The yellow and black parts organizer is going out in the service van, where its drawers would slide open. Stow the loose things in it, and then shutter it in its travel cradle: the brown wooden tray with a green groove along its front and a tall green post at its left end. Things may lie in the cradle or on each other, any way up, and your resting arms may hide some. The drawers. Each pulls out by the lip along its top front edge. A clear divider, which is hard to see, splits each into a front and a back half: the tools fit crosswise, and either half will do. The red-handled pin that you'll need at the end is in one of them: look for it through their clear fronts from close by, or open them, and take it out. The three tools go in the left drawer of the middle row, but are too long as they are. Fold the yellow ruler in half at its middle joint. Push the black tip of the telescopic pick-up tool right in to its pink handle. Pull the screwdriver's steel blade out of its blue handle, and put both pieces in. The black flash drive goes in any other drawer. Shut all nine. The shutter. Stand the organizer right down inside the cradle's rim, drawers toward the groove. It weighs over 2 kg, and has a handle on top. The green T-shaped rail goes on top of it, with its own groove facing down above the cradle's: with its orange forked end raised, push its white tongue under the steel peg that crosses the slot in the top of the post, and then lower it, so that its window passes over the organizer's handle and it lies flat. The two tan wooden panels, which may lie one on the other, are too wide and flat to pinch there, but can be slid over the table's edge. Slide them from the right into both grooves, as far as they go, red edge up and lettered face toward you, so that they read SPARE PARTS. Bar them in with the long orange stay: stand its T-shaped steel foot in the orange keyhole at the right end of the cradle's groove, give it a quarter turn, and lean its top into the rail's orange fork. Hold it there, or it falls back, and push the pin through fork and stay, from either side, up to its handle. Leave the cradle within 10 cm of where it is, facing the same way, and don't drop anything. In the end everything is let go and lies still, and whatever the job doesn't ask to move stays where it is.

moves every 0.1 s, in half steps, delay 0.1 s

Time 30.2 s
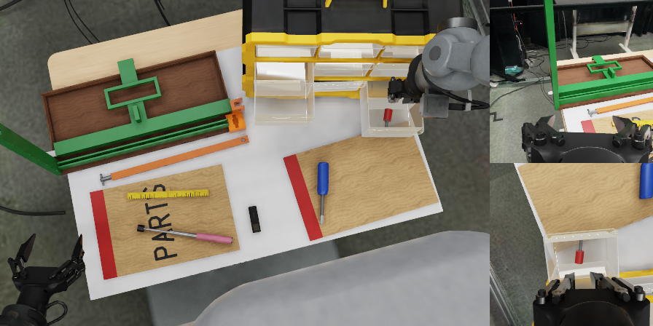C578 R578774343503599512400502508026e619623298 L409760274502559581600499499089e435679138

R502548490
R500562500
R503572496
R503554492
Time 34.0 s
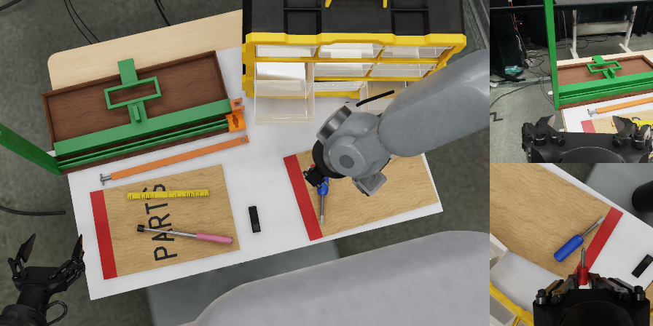C578 R533773305494599509433503426017e593624316 L409760274502559581600499499089e435679138

R445532490500470500490
R449530489500474500490
R448534493500476500490
R444540496500472500490
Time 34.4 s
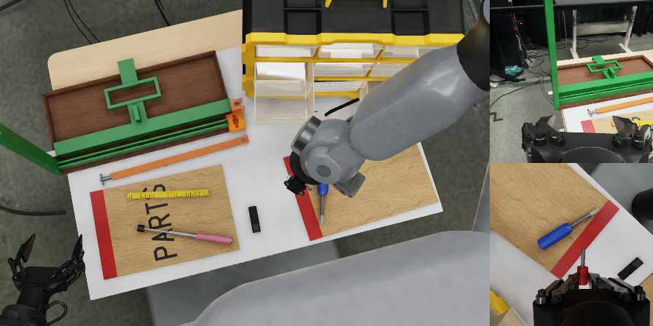C578 R523778303492599508447503415017e581629320 L409760274502559581600499499089e435679138

R445536498500474500490
R446538496500474500490
R445540498500474500490
R451536499500476500490
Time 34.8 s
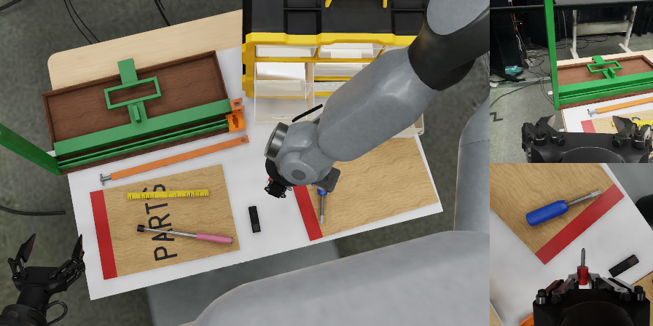C578 R513786302491599506464502407017e569635323 L409760274502559581600499499089e435679138

R467524500500484500490
R486524501502494500490
R496528501
R500528498
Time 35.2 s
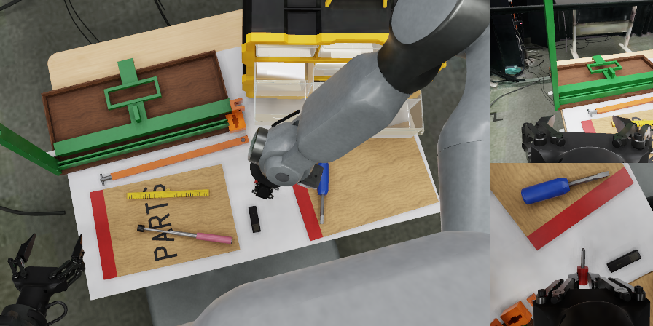C578 R507792302490599506472503404017e561639323 L409760274502559581600499499089e435679138

R502524498
R500520498
R500516500e511520498
R500514500e513520496
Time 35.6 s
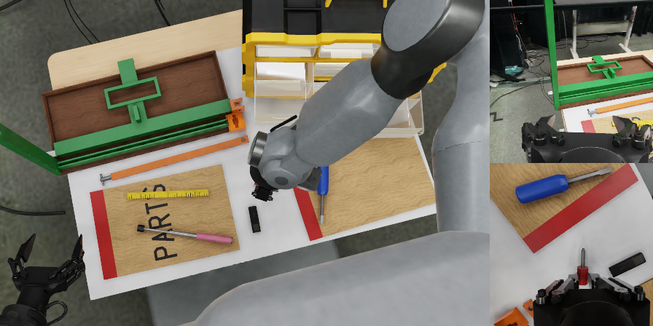C578 R507796302490599506472503404017e560643323 L409760274502559581600499499089e435679138

R502514502
R504516503
R502510500
hold
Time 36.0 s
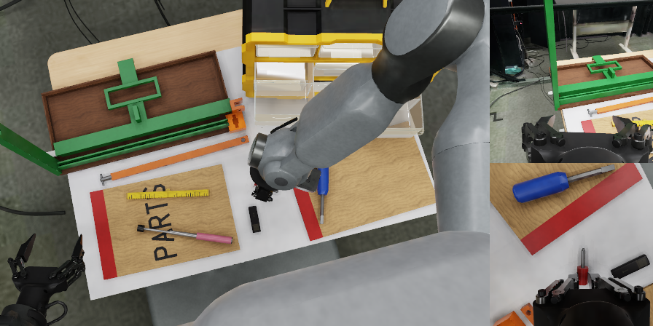C578 R507799302490599506472503404017e561646323 L409760274502559581600499499089e435679138

hold
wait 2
R500500500500500500516
R500500500500500500516
R500500500500500500513
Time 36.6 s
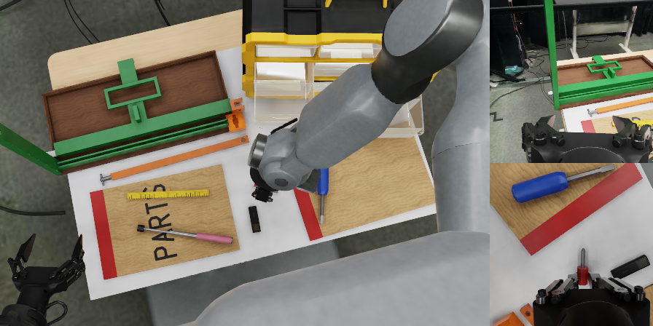C578 R507799302490599506472503404023e561647323 L409760274502559581600499499089e435679138

hold
hold
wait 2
R502460500
R506422499
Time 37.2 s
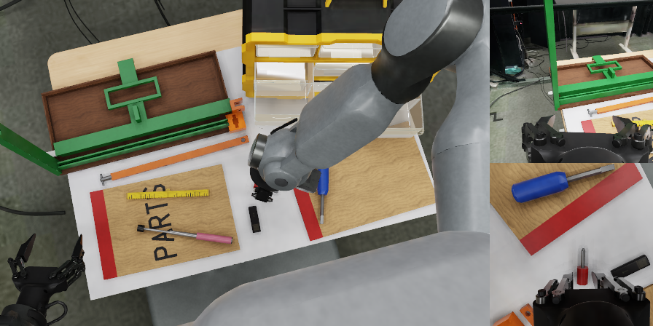C578 R507799302490599506472503404031e561647323 L409760274502559581600499499089e435679138

R499438494498516500500
R494474489498532500500
R494494477496536499500
R495498471496538499500
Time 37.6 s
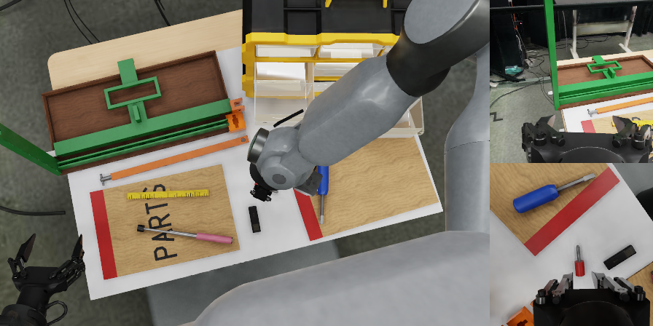C578 R508789301492599506458503409031e566641323 L409760274502559581600499499089e435679138

R493498472496538499500
R494498468494538499500
R495498471496538497500
R495498471496538497500
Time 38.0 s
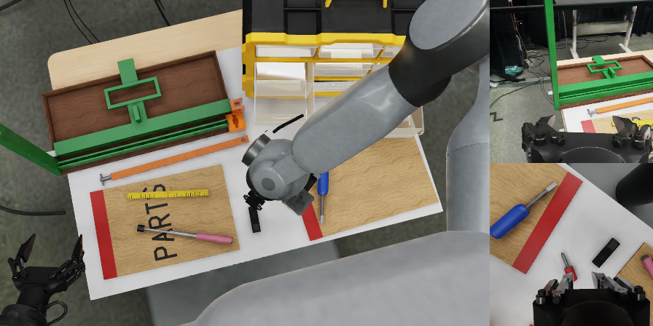C578 R507789296495600506434502425031e568646322 L409760274502559581600499499089e435679138

R494498468494536499500
R495498471496536499500
R495498473496538499500
R496498469494538499500
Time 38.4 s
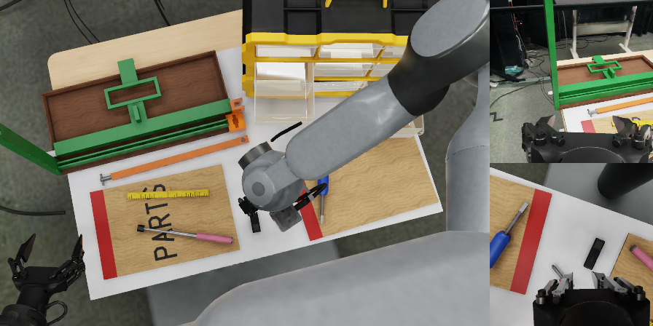C578 R506788292498600505416502445031e570652321 L409760274502559581600499499089e435679138

R494498475496534497500
R496498477496528497500
R494496479496524499500
R495496481498522500500
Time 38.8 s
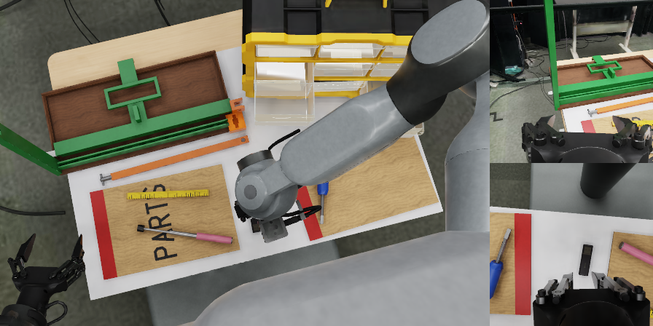C578 R505788288501600503406502467031e571657319 L409760274502559581600499499089e435679138

R497498481498522500500
R498498479496522499500
R499498486496516499500
R499500494498508500500
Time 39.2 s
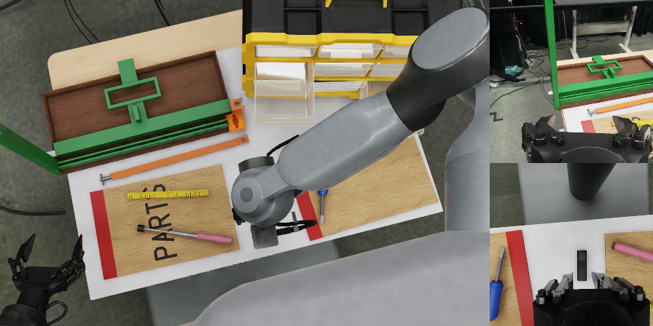C578 R504788285502600502402503480031e572660318 L409760274502559581600499499089e435679138

R500500498
hold
hold
hold
R502530502500498500500 L514508501495514505460
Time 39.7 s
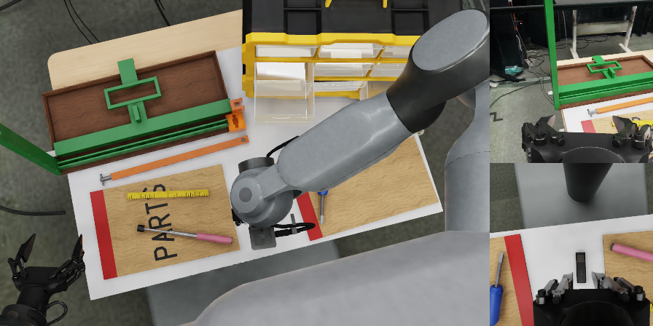C578 R504788284502600501401503484031e572660318 L409760274502559581600499499089e435679138

R502560502 L528516501492526511460
R504550501 L522512504495520507460
R503530496 L526514503493522507469
R498522500 L532518502490530512481
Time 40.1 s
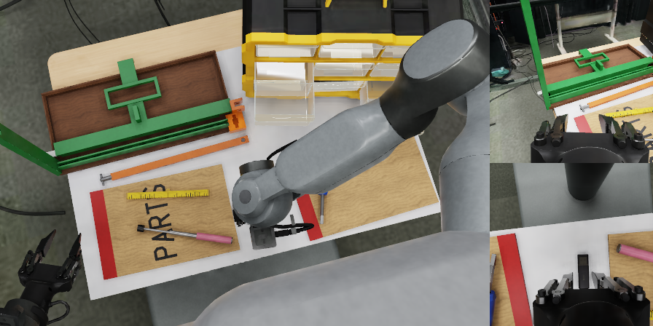C578 R505796285502600501401503483031e571665317 L413762274510563577599504485044e428678140

R500520500 L536520504489534514490
R500514500 L540520505490534512500
R498506500500498502469 L538520505490534512500
R498502498500498502469 L536520502489534514500
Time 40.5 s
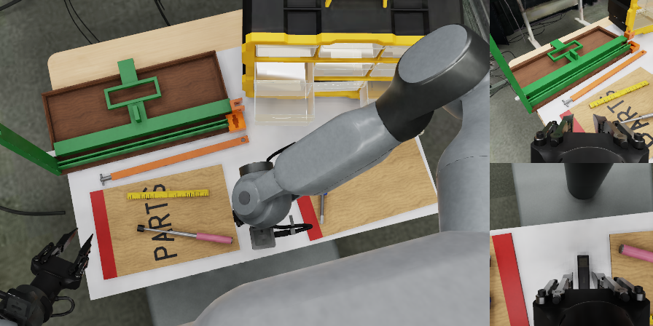C578 R505799285502600501401503483031e570666316 L420766275519569570593510464032e417676144

R500502500500500500479 L536520502489534514500
R500502500500500500483 L540520503490534512500
R500502500500500500483 L540518505490534512500
R500502500500500500483 L538520505490534512500
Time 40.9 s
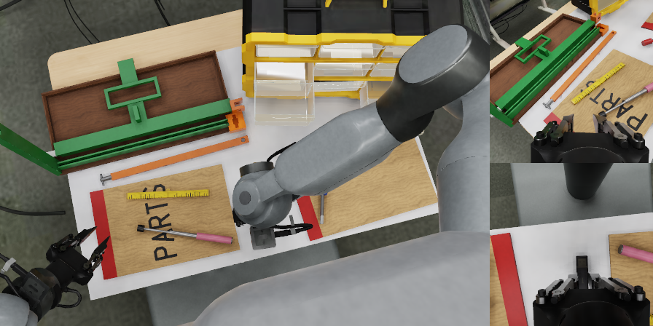C578 R504799285502600501401502483017e570667316 L427770276528576558580515442031e405676152

R500470500 L532518504492530511500
R500440500 L528516503492526511500
R495428503 L524514502492522509500
R519442520502506500490 L522510504494520509500
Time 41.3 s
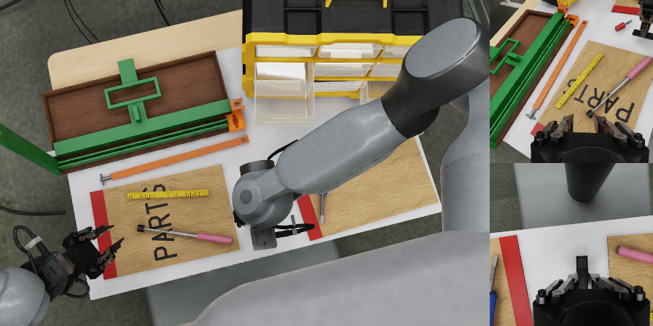C578 R505792284502600501401503483017e572663317 L435774277533583545562517423031e396678163

R541454532502514500490e550452505 L520514502494520509500
R556460539500518498490 L524512502493522507500
R539472529500512498490 L514508502495514505500
R537474529502512500490 L511508504497514508500
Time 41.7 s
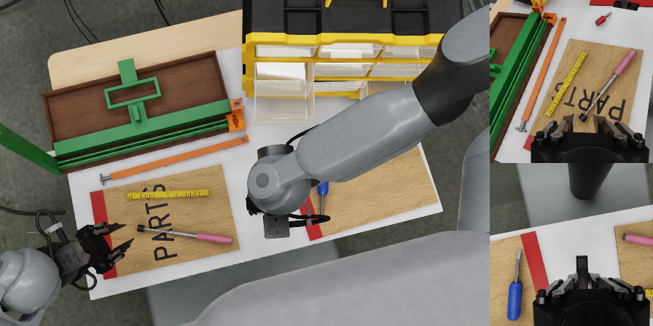C578 R512784289503600501400503492017e581655318 L439776277534587536550516415031e393680171

R547468531500516500490 L519512497494518509500
R558464539500520500490 L524512502493520507500
R539476531502514500490 L516508503495514503500
R541480532502514500490 L513508504497514506500
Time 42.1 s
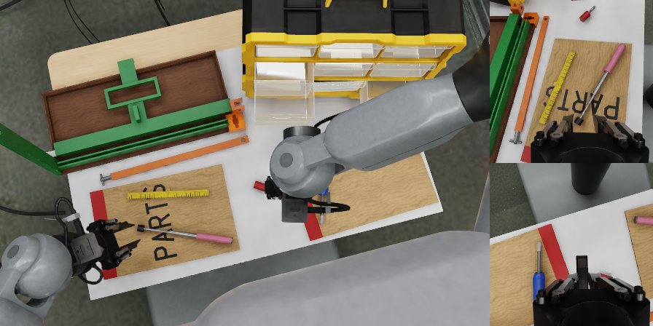C578 R521779295503600501400503502017e592649315 L443778277533590529538515409031e392683177

R549480535500518500490 L518512501494520509500
R559478545500522500490 L526512505492522509500
R541484532500516500490 L517508505495512505500e512524523
R541484532502516500490 L516508503497512504500e513524519
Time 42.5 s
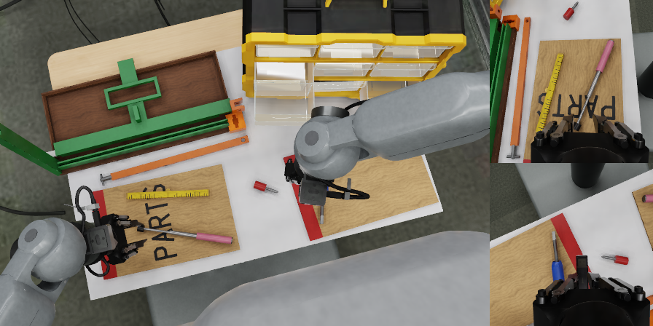C578 R529776301504600500401504513017e602645311 L446780277531593521526513404031e391687183

R550482538502518500490 L518512501495518507500
R559480545500522500490 L524512504492522509500
R541486534500516500490 L517508505495514505500
R540486538502516500490 L516508503497514506500
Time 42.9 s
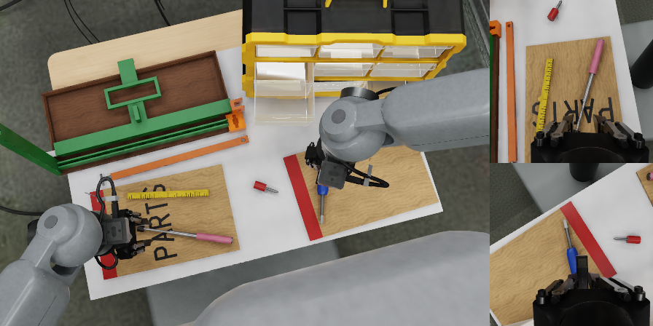C578 R540773307504600499404504526017e612640305 L450782278529595513512510401031e394692190

R547484541502520500490 L518512499495518507500
R560482551502524500490e541474465 L526512503493520507500
R540486536502516500490e527480476 L515510505495514505500
R542490540502516500490 L515508505497514506500
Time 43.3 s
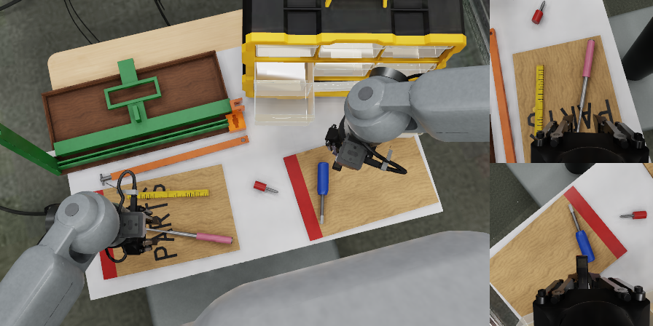C578 R549770314504600499408504538017e619637299 L454785278525597506500507400031e395695197

R549492541502520500490 L518512501495518507500
R561490554504524501490 L526512503493522507500
R540492538502516502490 L516508503495514505500
R540494540502516500490 L506504503
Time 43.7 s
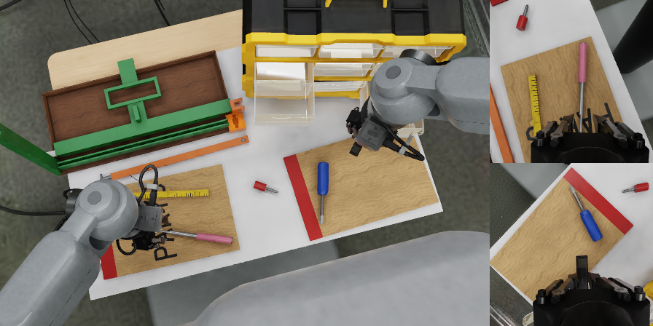C578 R559769322503600499413504550017e624635294 L458787279521598500488502401031e397698204

R547496545502520500490
R559496553502524500490 Le486488512
R540496538502516502490 Le483486513
R540496538502516502490 L496500501
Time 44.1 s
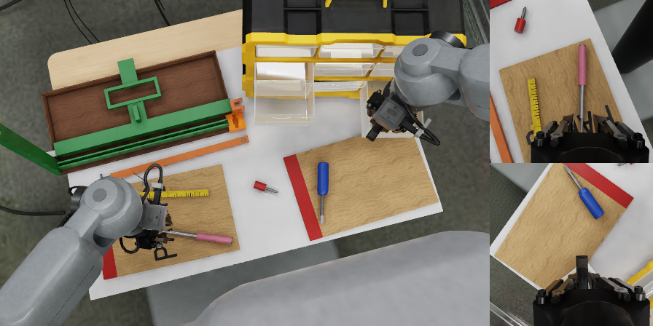C578 R567769328503600498420503560017e627635290 L459787279521598499487502401031e397698206

R547496543500520502490
R559498555502524500490
R540496540502516500490
R517506517502506500490
